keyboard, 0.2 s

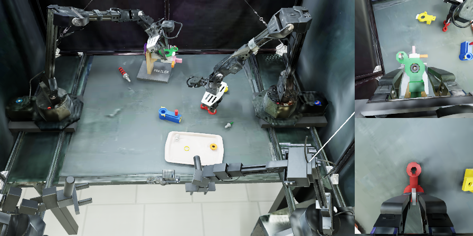R 158 996 904, -4 100 3, 54 0 84, 6. L -49 881 1146, 55 83 -9, -18 1 -98, 52. Camera 1017, 0 76 65, 100 0 0

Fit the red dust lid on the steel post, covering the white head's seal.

R> x6 L> a1 f2 w1 z8
